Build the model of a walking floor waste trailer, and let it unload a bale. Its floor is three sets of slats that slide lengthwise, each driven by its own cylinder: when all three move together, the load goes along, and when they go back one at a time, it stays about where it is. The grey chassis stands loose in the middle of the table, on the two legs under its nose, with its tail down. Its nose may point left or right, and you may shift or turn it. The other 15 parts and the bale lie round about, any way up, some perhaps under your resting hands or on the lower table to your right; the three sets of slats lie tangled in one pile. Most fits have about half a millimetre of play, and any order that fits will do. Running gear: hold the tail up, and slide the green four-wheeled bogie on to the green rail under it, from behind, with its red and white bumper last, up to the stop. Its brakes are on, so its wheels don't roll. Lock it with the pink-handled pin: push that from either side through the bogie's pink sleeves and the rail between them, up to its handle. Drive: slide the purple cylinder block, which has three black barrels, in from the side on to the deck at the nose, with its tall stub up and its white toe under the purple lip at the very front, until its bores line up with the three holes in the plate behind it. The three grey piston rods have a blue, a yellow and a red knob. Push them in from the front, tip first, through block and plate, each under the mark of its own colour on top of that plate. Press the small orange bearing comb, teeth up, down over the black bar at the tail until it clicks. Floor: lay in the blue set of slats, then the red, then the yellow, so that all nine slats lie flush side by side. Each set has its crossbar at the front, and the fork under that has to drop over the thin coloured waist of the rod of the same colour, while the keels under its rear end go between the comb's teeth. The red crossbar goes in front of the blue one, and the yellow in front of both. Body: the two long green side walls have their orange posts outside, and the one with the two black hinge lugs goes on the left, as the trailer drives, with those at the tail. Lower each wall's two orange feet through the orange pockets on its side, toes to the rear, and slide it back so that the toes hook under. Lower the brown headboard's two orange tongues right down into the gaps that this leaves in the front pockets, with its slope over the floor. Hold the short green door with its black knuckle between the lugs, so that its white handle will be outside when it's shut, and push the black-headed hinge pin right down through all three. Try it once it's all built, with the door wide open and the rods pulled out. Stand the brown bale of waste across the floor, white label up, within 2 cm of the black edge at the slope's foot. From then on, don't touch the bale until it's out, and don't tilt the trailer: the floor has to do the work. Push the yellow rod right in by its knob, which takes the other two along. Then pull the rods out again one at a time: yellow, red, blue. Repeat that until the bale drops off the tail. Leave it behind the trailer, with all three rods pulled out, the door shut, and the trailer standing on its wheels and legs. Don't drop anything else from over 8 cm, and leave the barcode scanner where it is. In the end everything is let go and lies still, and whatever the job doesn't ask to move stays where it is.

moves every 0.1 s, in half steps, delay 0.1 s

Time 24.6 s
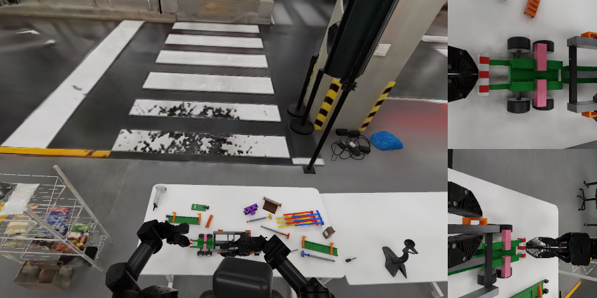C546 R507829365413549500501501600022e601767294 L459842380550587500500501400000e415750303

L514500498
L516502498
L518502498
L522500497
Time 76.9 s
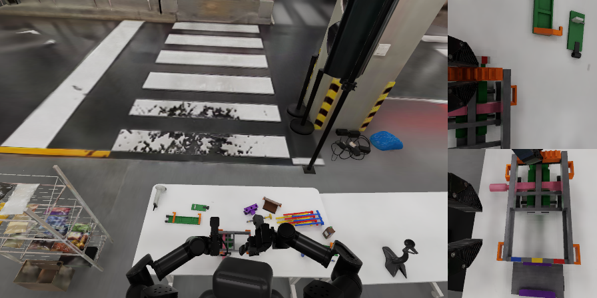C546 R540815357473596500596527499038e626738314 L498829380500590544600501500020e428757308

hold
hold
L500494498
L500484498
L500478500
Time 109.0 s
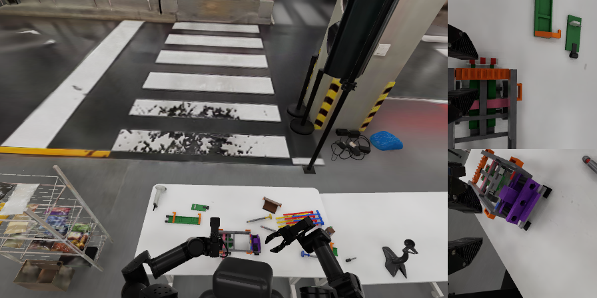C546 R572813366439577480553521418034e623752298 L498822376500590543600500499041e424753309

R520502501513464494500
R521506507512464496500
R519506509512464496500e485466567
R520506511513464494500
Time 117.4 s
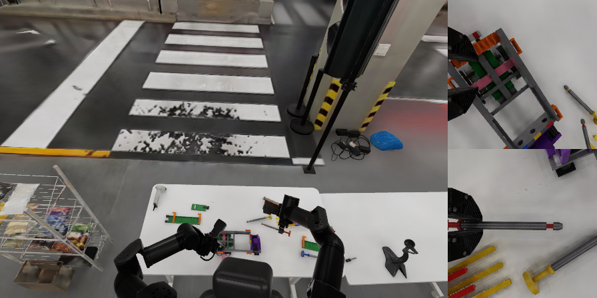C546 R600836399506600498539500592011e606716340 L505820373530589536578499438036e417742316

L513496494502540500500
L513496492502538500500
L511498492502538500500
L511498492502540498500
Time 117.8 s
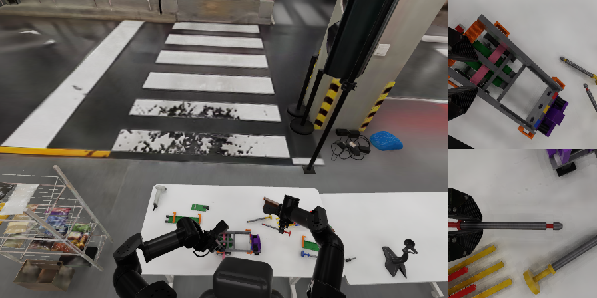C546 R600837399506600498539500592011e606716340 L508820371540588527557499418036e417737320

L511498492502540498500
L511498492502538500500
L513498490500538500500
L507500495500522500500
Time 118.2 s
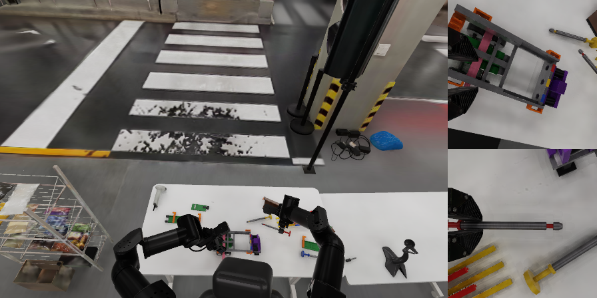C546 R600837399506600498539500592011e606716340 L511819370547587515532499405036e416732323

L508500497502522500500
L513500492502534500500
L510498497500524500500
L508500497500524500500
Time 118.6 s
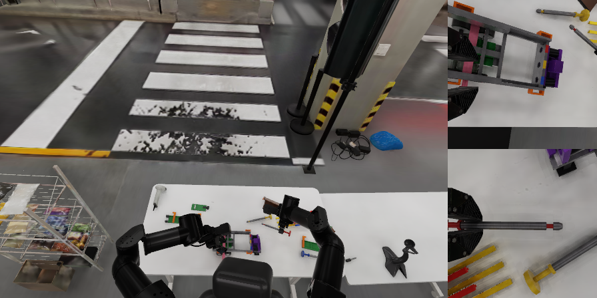C546 R600837399506600498539500592011e606716340 L513819369550587506513500401036e417729326

L511500494502532500500
L509500495502522500500
L502500498500506500500
hold
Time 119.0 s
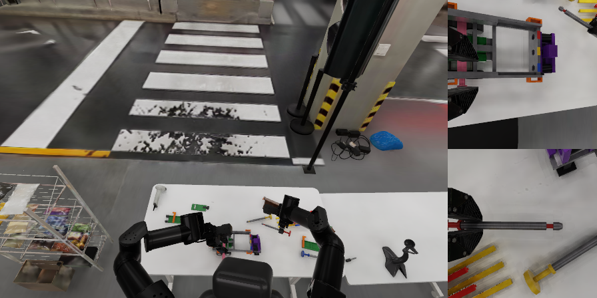C546 R600837399506600498539500592011e606716340 L514819368550586499497501400036e419727328

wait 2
L512516500
L520530499
L525534493
L518530496
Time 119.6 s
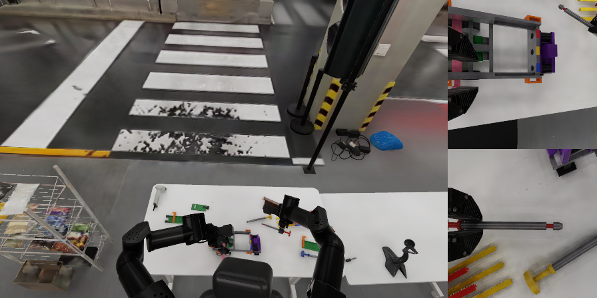C546 R600837399506600498539500592011e606716340 L517822368550586499497500400036e421728329

L514524498
L510520499
L508512497
L508510497
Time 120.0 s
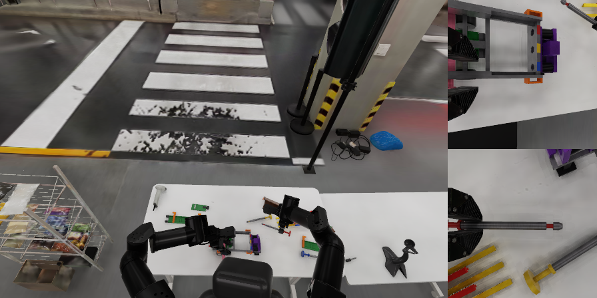C546 R600837399506600498539500592011e606716340 L519826368550586499498500400036e424731329

L508512499
L510514499
L510514499
L508512497
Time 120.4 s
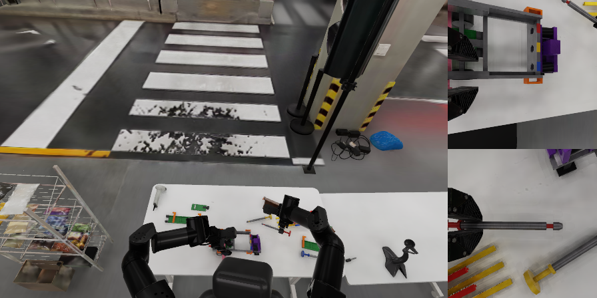C546 R600837399506600498539500592011e606716340 L520828368550586499498500400036e425732330

L504508497
L504502497
hold
hold
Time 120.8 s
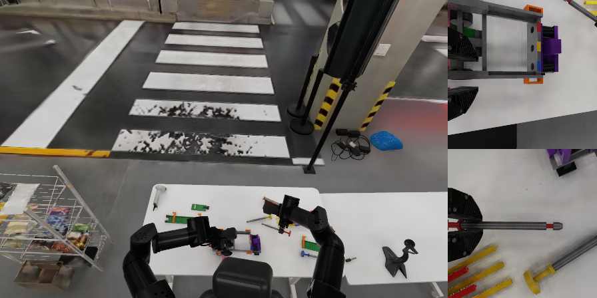C546 R600837399506600498539500592011e606716340 L521829368550586499498500400036e426733330

hold
hold
L500500498500500500465
L500500500500500500465
L500502500500500500475
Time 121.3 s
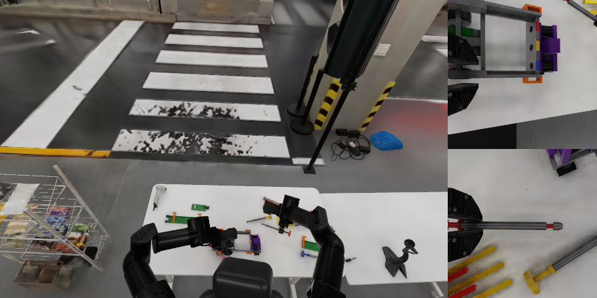C546 R600837399506600498539500592011e606716340 L521829367550586499497500400019e426733330

L500502500500500500489
L498502500500500500489
L498502500500500500489
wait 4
R500480482500484502490
R499462464501468506490
R498450456503460508490
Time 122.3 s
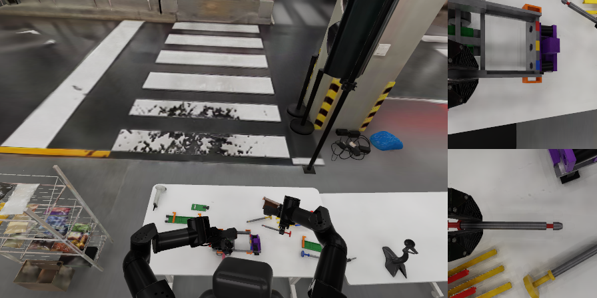C546 R600834397505600498532500595011e610713338 L521829367551586499497500400012e426733330

R494450456503460508490
R491480461501466506490
R490506469501474504490
R493512479498486502490
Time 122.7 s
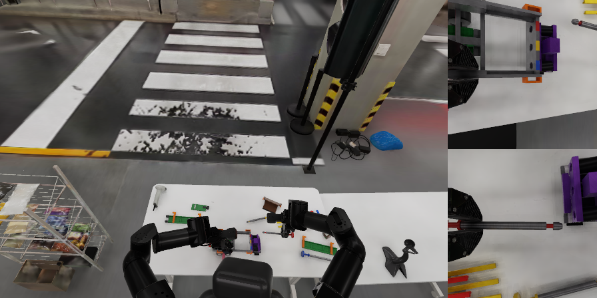C546 R600828389501600501507499600011e621704333 L521829367551586499497500400012e426733330

R495512495
R494516503
R494520503
R494516503
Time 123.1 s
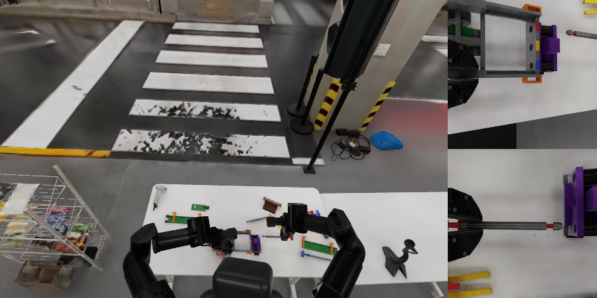C546 R599832387501600500503500600011e621706333 L521829367551586499497500400012e426733330

R492514503
R492514503
R492514503
R494510503
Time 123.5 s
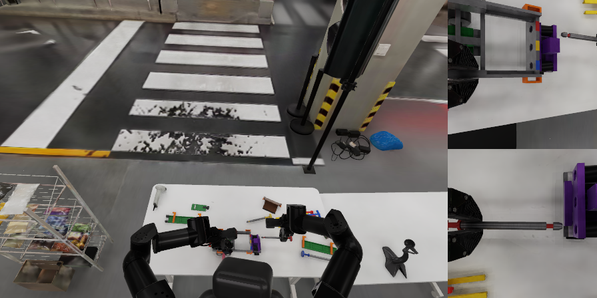C546 R599835387501600500503500600011e620708333 L521829367551586499497500400012e426733330

R494504503
R495500505
R495498505
R495498505
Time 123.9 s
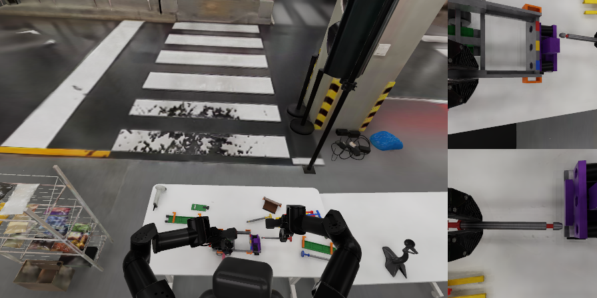C546 R598836387501600500503500600011e619709334 L521829367551586499497500400012e426733330

R496498503
hold
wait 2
R494500503
R488500504502498498490
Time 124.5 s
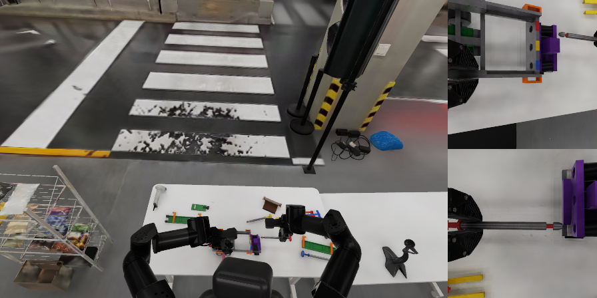C546 R598836387500600500503500600011e619709334 L521829367551586499497500400012e426733330

R488500504
R486500502
R486500502
R486500502
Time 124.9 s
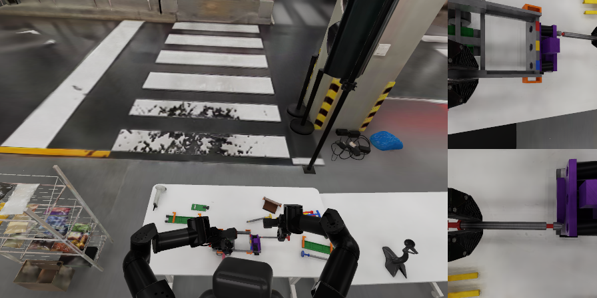C546 R595835388501600501502499600011e618709335 L521829367551586499497500400012e426733330

R488502500
R486502498
R488502498
R486502498
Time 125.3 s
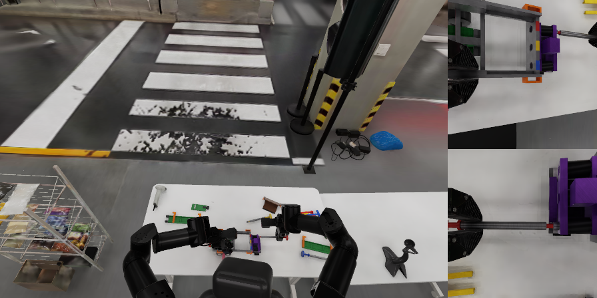C546 R593835388502600501502499600011e616709336 L521829367551586499497500400012e426733330

R484500500
R484500500
R492500499
R496502499
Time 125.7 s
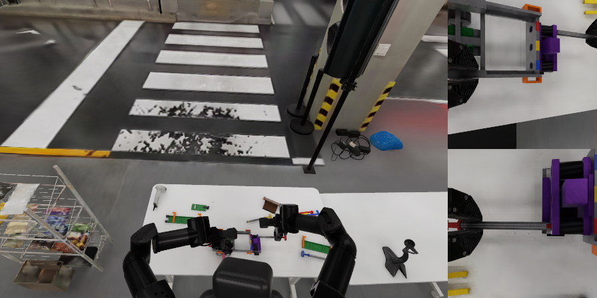C546 R590835388502600501502499600011e615709336 L521829367551586499497500400012e426733330

hold
hold
R484500500
R468500500
R456500500
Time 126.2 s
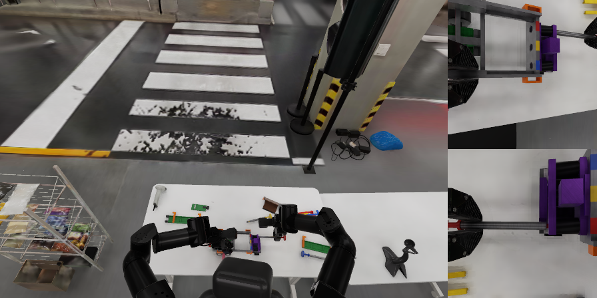C546 R589835388502600501502499600011e614709337 L521829367551586499497500400012e426733330

R458502500
R458500502
R458500502
R460500501
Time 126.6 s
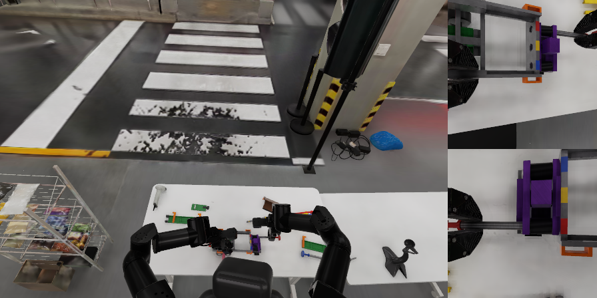C546 R581836388502600501502499600011e610710339 L521829367551586499497500400012e426733330

R466500503
R468500502
R484500502
R486498502
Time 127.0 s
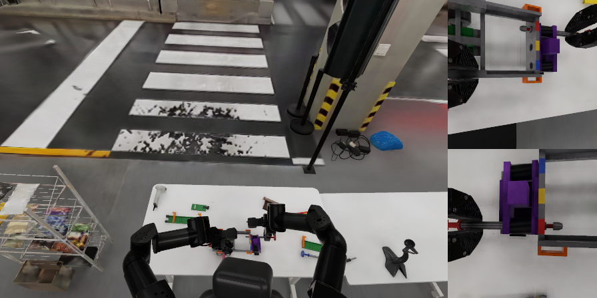C546 R575836388502600501502499600011e607711341 L521829367551586499497500400012e426733330

R486498502
R480500503
R476500503
R478498503
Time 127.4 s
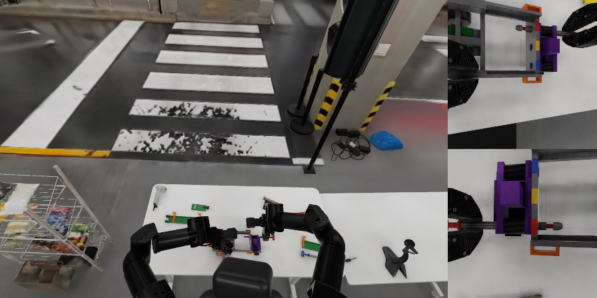C546 R572836388502600501502499600011e605711341 L521829367551586499497500400012e426733330

R488498502
R490498501
R492498503
R492498503
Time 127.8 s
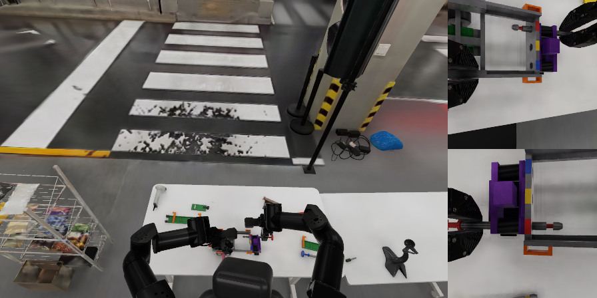C546 R571836388502600501502499600011e604712342 L521829367551586499497500400012e426733330

R494498503
R494498503
R496498503
R496498503
R496498503
R496500503
R494502503
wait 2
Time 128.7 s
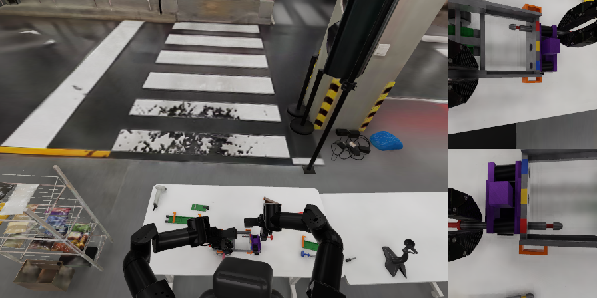C546 R570836389501600501502499600011e604712342 L521829367551586499497500400012e426733330

R504502499
R506502499
R504502499
R504502499
R504502499
R504502499
R504502497
R506500497
R508500499
R508500499
R506500499
R506500499
R506500499
R504500499
R504500499
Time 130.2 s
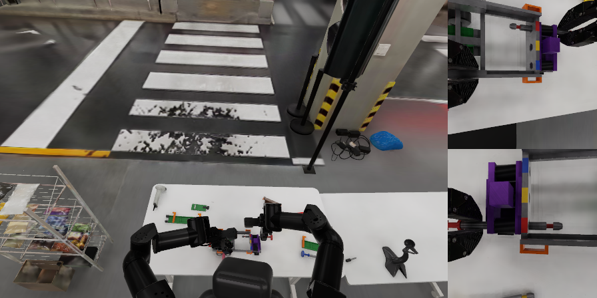C546 R570836389501600501502499600011e604712342 L521829367551586499497500400012e426733330

R502500498
hold
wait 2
R500502500500500500523
R500500500500500500523
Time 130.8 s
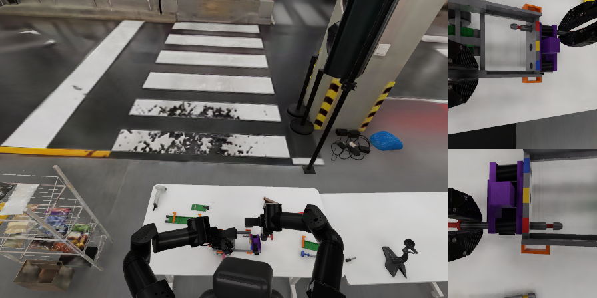C546 R570836389501600501502499600012e604712342 L521829367551586499497500400012e426733330

R500500500500500500520
R500500500500500500509
R500474500
R500446500
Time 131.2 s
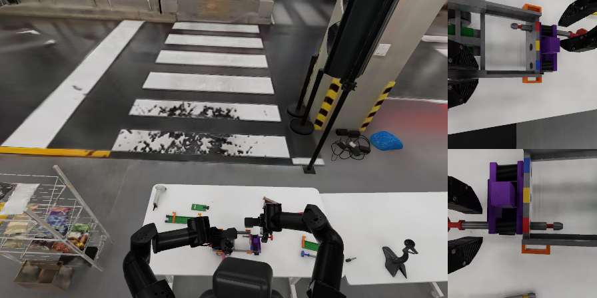C546 R571835388502600501502499600032e605711342 L521829367551586499497500400012e426733330

R502446526508494501500
R504462546516490500500
R512490559522486499500
R513510565524484499500
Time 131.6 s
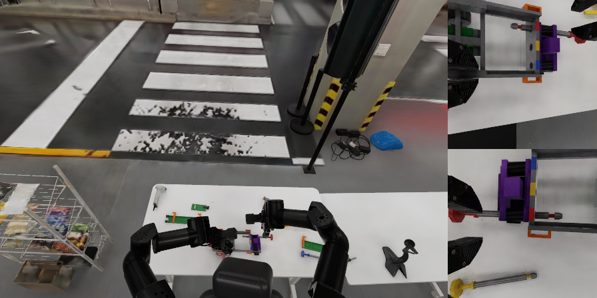C546 R572827395502600509497491600033e607706341 L521829367551586499497500400012e426733330

R514516545516490498500
R514518541516490498500
R507516552518488500500e501526496
R510518545516490500500e501528496
